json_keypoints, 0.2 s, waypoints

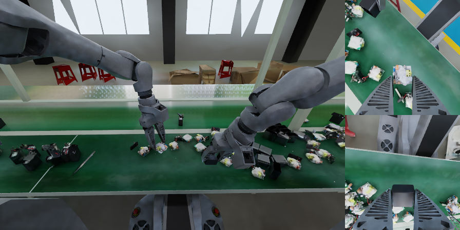R 155 -140 94, 29 23 -93, -15 97 20, 58. L 244 87 94, -13 -16 -98, -75 66 -1, 50. Base. Camera -236 22 570, 84 0 -55, 0 -100 0
{"right": {"points": [120.1, -168.0, 206.0, 160.3, -178.1, 86.9, 149.0, -102.8, 102.0]}, "left": {"points": [259.7, 107.0, 211.3, 217.5, 110.4, 93.7, 270.2, 63.9, 94.4]}, "base": [0.0, 0.0, 0.000]}

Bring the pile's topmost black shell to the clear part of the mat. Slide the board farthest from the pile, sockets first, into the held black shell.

{"right": {"points": [105.1, -141.7, 191.9, 161.5, -135.6, 81.0, 133.2, -75.8, 90.1]}, "left": {"points": [250.5, 78.5, 207.9, 213.0, 81.3, 90.2, 256.2, 40.6, 90.4]}, "base": [-0.2, -0.2, -0.001]}
